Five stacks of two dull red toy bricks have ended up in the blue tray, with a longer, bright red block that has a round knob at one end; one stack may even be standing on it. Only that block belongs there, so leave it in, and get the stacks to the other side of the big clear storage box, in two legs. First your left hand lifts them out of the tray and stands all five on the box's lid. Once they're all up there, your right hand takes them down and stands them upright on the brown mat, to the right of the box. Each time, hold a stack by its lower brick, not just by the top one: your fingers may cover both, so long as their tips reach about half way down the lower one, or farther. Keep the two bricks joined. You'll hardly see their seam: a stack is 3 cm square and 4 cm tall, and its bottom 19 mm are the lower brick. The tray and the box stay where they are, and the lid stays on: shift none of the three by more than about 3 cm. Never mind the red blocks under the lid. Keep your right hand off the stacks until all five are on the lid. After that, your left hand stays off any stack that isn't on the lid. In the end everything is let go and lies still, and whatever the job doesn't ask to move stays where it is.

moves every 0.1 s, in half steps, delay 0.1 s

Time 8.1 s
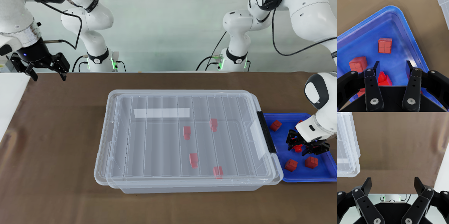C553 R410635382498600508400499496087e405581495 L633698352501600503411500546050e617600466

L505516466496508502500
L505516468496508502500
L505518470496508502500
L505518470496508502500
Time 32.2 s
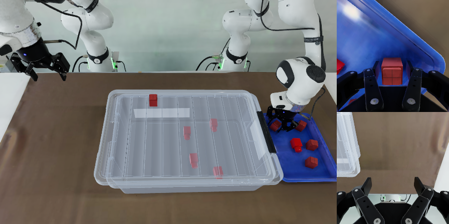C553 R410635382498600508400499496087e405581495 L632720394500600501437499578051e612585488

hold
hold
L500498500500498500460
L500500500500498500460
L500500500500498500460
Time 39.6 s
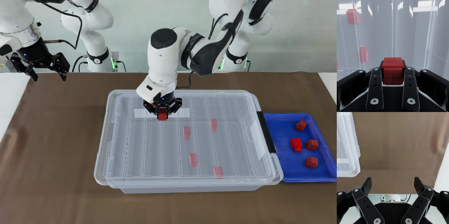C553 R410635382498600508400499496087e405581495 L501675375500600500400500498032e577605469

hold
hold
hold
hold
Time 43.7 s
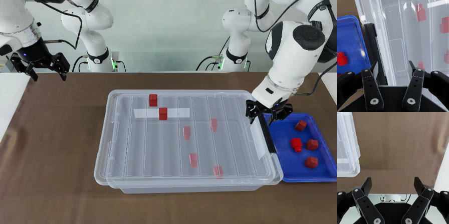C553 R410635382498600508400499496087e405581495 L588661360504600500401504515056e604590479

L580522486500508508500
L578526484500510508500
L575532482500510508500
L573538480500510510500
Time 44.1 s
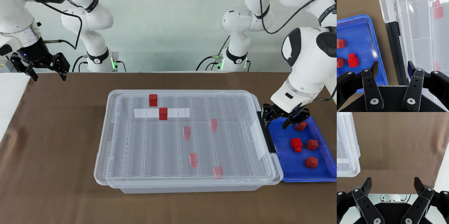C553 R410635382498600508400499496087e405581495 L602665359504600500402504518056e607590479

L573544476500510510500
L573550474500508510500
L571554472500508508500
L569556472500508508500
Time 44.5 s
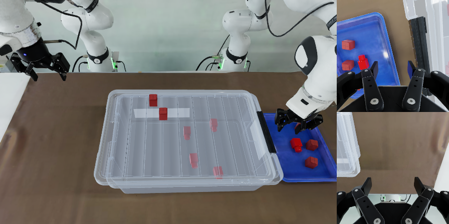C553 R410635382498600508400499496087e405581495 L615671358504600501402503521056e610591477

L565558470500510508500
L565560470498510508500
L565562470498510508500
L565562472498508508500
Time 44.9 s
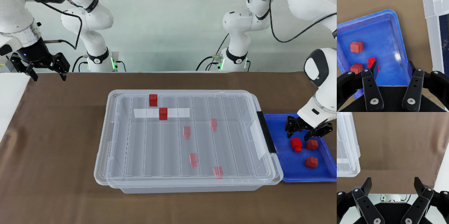C553 R410635382498600508400499496087e405581495 L627679356504600501403503524056e613593474

L567564472500508510500
L567562470498508510500
L569562468498510508500
L569560466498510508500
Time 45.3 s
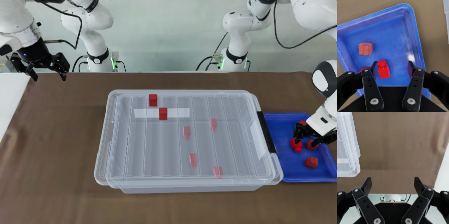C553 R410635382498600508400499496087e405581495 L638688355503600501404503526056e617596470

L545542467498508508500
L541538465498506508500
L537532463498506508500
L537532463496506508500
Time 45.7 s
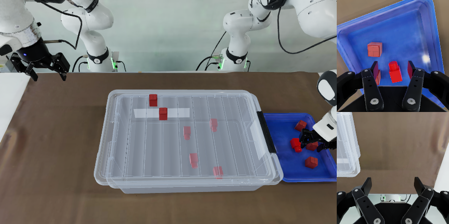C553 R410635382498600508400499496087e405581495 L647696354503600502404503529056e620599467

L529524465496506508500
L525524465496504508500
L523520467496504508500
L521518467496504508500
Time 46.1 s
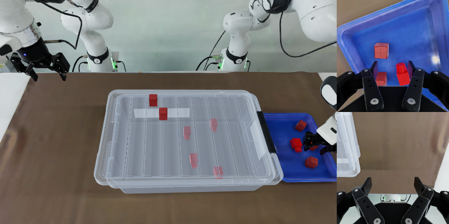C553 R410635382498600508400499496087e405581495 L652700353503600502405502530056e622602465

L519518467498504508500
L517516468498504508500
L517516468498504508500
L515516468498504508500
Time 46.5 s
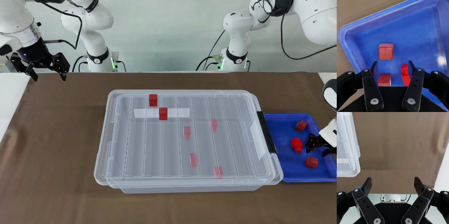C553 R410635382498600508400499496087e405581495 L655702352503600502405502531056e623603464

L517514470496504508500
L511510472496504508500
L507508472496504508500
L503504472496504506500
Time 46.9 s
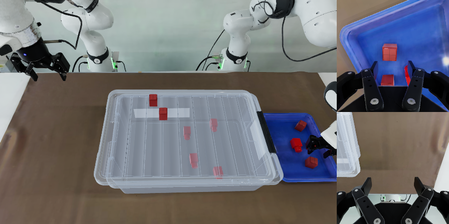C553 R410635382498600508400499496087e405581495 L657703352503600502405502531056e624605463

L501502472496504506500
L501502474496504506500
L501504474498504506500
L501504476498502506500
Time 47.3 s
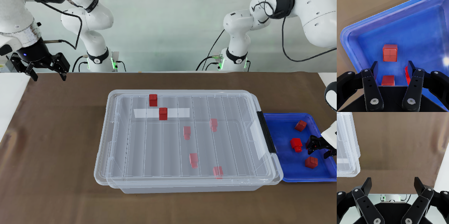C553 R410635382498600508400499496087e405581495 L657704351502600501405502532056e624605462

L503502482
L502500490
L500496498
L498494504
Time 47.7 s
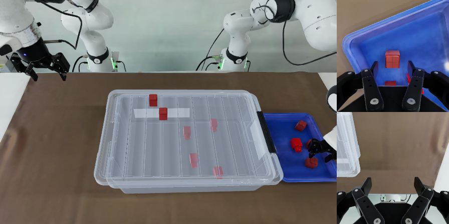C553 R410635382498600508400499496087e405581495 L657705348500600500405500533056e625608460

L498494506
L498496506
L498498506
L498498506
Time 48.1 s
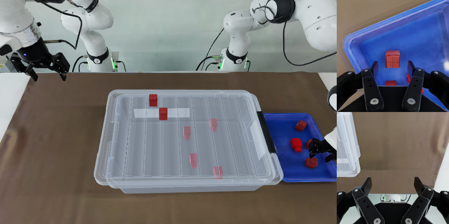C553 R410635382498600508400499496087e405581495 L657704348500600500405500533056e625608460

L498498506
L498498504
L498498504
L498498504
L498524504
L498544506
L498558504
L500558498
L500556494
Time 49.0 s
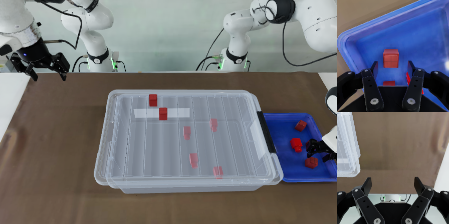C553 R410635382498600508400499496087e405581495 L657708349499600502405499533056e625608460

L500550492
L500544490
L500538490
L500534490
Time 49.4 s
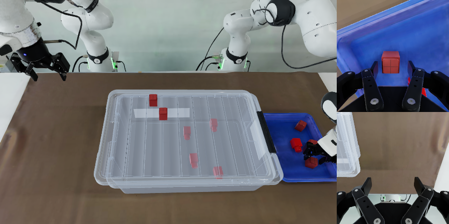C553 R410635382498600508400499496087e405581495 L657714350499600502405499533056e626610458

L500532490
L500532492
L500532492
L500526492
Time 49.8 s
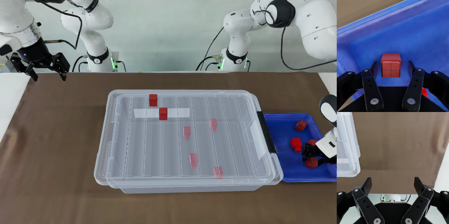C553 R410635382498600508400499496087e405581495 L657717350499600502405499533056e626611458

L498522492
L498516490
L498514490
L498512490
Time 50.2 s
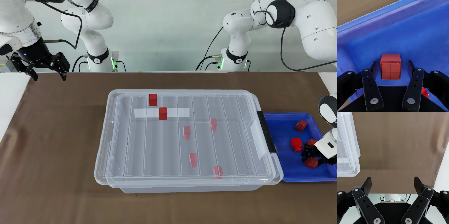C553 R410635382498600508400499496087e405581495 L657718350499600502405499532056e626612457

L498512490
L498512492
L498510496
L498506498
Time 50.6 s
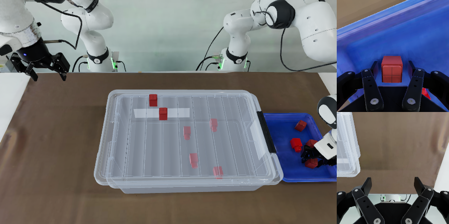C553 R410635382498600508400499496087e405581495 L657719349500600501405500533056e626612457

hold
hold
hold
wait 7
L500498500500500500460
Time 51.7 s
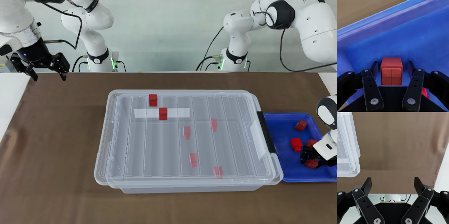C553 R410635382498600508400499496087e405581495 L657720349500600500405500533056e626612457

L500498500500500500460
L500498500500500500460
L500498500500500500460
L500498500500500500469
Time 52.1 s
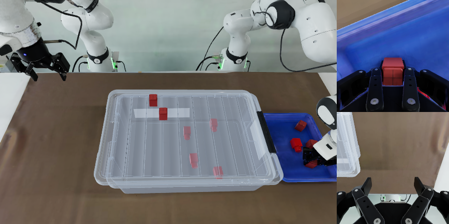C553 R410635382498600508400499496087e405581495 L657720349500600500405500533031e626612457

L500498500500500500469
L500468500500500500469
L498438502
L472402509500498500490
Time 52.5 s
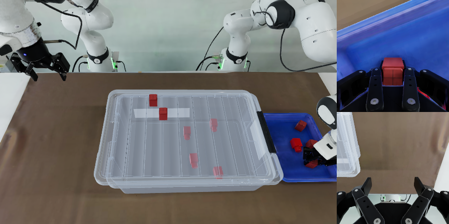C553 R410635382498600508400499496087e405581495 L657719348500600500405500533031e626611457

L445376520502496500490
L413370532504492500490
L393376543504488500490
L382388553504486500490
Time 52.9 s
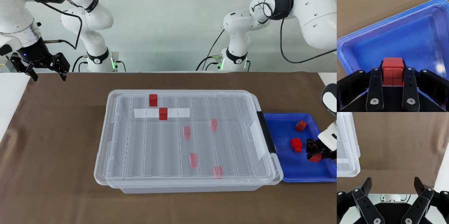C553 R410635382498600508400499496087e405581495 L650701348500600499405500533031e623604463

L380398557504484498490
L384402561504484498490
L386402559504484498490
L388404559504484498490
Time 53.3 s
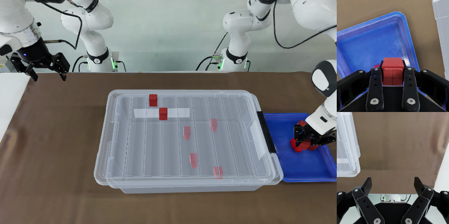C553 R410635382498600508400499496087e405581495 L631684353499600499404499528031e616595472

L388406557504484498490
L400424553504486496490
L413442548504486496490
L423460544504488496490
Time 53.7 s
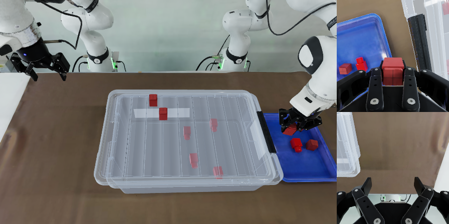C553 R410635382498600508400499496087e405581495 L613669360498600499403498523031e611589480

L427470540504488496490
L427478540504488494490
L423480540504488494490
L421486540502488494490
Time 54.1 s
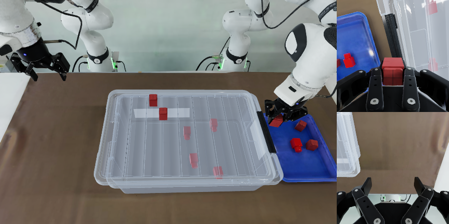C553 R410635382498600508400499496087e405581495 L599664364497600499402498520031e608587484

L421490542502488494490
L423494542502488494490
L425498542502488494490
L425502540502488492490
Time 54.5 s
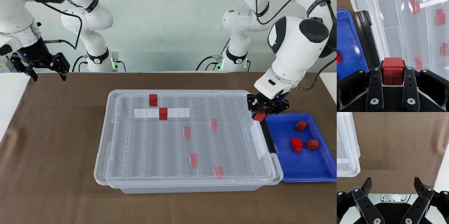C553 R410635382498600508400499496087e405581495 L585662368497600500402497517031e605585487

L425504538502488492490
L423504536502488492490
L425504536500488492490
L427502534500488492490
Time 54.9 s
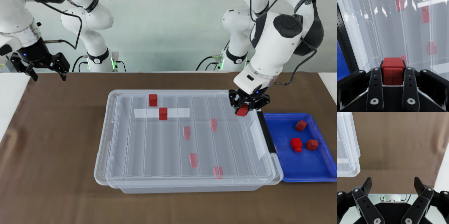C553 R410635382498600508400499496087e405581495 L570662373496600501401496514031e602585489

L427502534500488492490
L427502532498488492490
L427502532498488492490
L429502530498488490490
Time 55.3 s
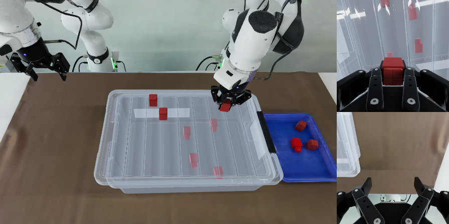C553 R410635382498600508400499496087e405581495 L556662378496600501401496511031e600585490

L429504528498488490490
L429504524498488490490
L427504522496488490490
L425504518496488490490
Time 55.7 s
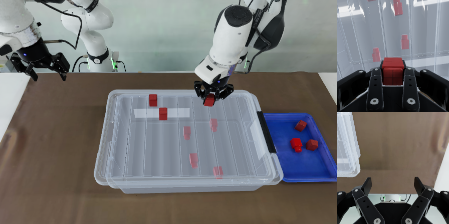C553 R410635382498600508400499496087e405581495 L542662384496600502400496508031e597585491

L422504514496488492490
L420506510496488492490
L416506504496488492490
L414510500496488492490
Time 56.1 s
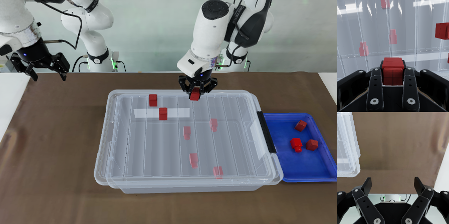C553 R410635382498600508400499496087e405581495 L529662391497600502400497504031e594585492

L412512499498488492490
L440512490498490492490
L450522489498492492490
L460528487498492492490
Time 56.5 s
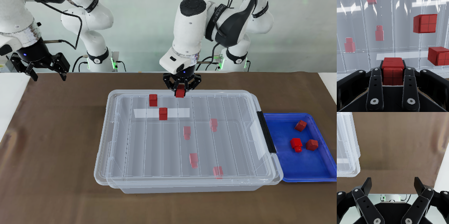C553 R410635382498600508400499496087e405581495 L516663394497600501400497501031e591587489

L462532487498492492490
L472524485496492494490
L483528479496494494490
L493530476494494494490
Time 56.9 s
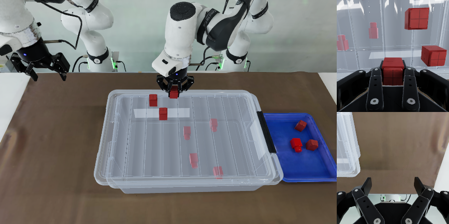C553 R410635382498600508400499496087e405581495 L511667396497600503400497500031e589588487

L499532476494494494490
L499532478494494494490
L501532482496494494490
L502530484494494494490
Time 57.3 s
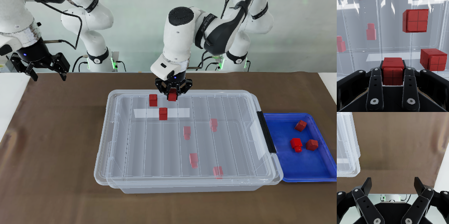C553 R410635382498600508400499496087e405581495 L510670395497600503400497500031e588589486

L502530484494494494490
L502530486494496492490
L504526486494496492490
L504520486494496492490
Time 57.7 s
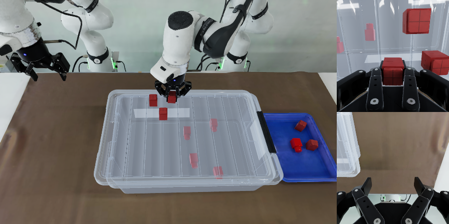C553 R410635382498600508400499496087e405581495 L510672395497600503400497500031e588589485

L504516486494494494490
L504512486494494494490
L504512486494494494490
L506510486494494494490
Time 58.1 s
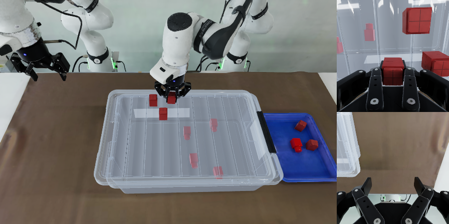C553 R410635382498600508400499496087e405581495 L510673395497600502400497500031e588590485

L504510488496496494490
L500508492
L498504494
L498500496
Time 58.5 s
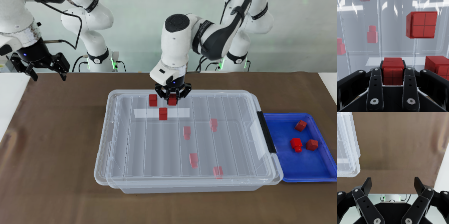C553 R410635382498600508400499496087e405581495 L511675393500600500400500498031e588590484

L498496496
L498496496
L498496496
L498496496
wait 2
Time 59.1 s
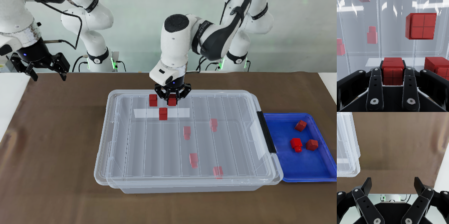C553 R410635382498600508400499496087e405581495 L510675393500600500400500498031e587590484

hold
hold
hold
L502500504
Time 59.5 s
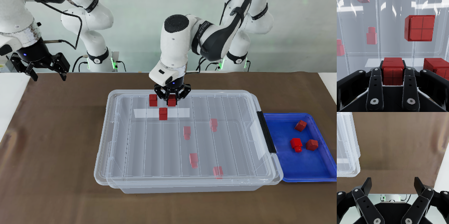C553 R410635382498600508400499496087e405581495 L510675392500600500400500498031e587590484

L502500504
L502500504500500500525
L502500502500500500525
L502500502500500500525
L502500502500500500518
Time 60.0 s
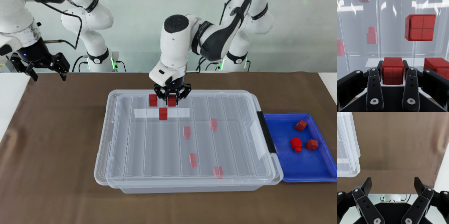C553 R410635382498600508400499496087e405581495 L510675393500600500400500498044e587590484

L502468502500500500506
L502434502
L502388502500502500500
L504354502500504502500
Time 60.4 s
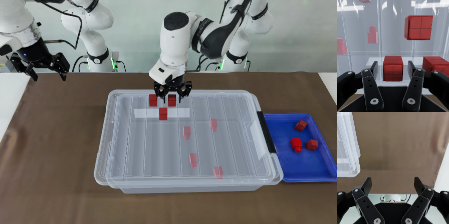C553 R410635382498600508400499496087e405581495 L510671393501600501400501498056e587590484

L540356503500510502500
L574372504500516502500
L598424505500520502500
L608466505502518504500
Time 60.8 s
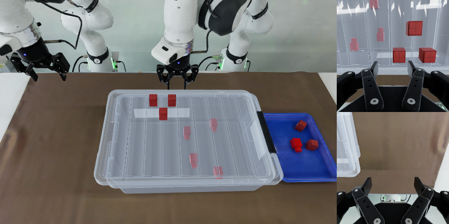C553 R410635382498600508400499496087e405581495 L516651392502600499400502500056e589589487

L606500509504516506500
L603522519506516506500
L599528521504516506500
L597528521502516508500
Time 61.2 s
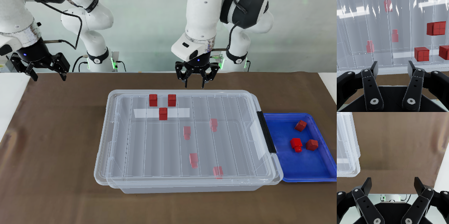C553 R410635382498600508400499496087e405581495 L531648390504600500400504507056e594585491

L597526521500516508500
L599524523500516510500
L599524523500514510500
L599524523498514510500
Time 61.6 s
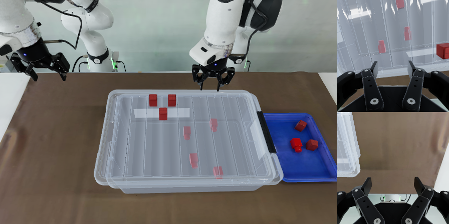C553 R410635382498600508400499496087e405581495 L546652391504600501401504514056e598583497

L597524521498514510500
L595524521498514510500
L595524521498514510500
L595524519498514512500
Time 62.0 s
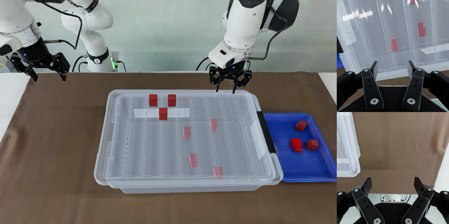C553 R410635382498600508400499496087e405581495 L561654391505600501402505519056e601581502

L594524519498514512500
L594524519498514512500
L594524519498514510500
L592524519498514510500
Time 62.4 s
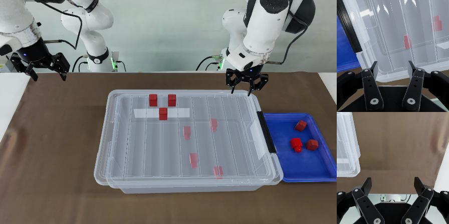C553 R410635382498600508400499496087e405581495 L576657391505600502403504525056e603580506

L590526517496514512500
L590526517496516512500
L590530517496516512495
L590532517496514510495
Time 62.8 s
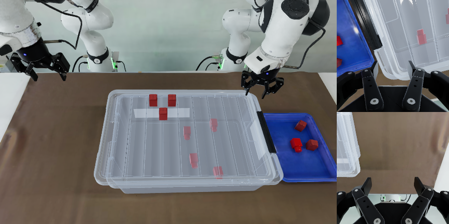C553 R410635382498600508400499496087e405581495 L590661392504600502405504531056e606579508

L586536516496514510495
L586538516496514510500
L586542514494514510500
L586544514494514510500
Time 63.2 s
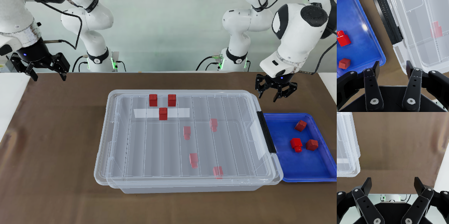C553 R410635382498600508400499496087e405581495 L604666392504600503407502536051e607579509

L584548514494514508500
L582550514494514508500
L580554512494514508500
L580558508496514506500
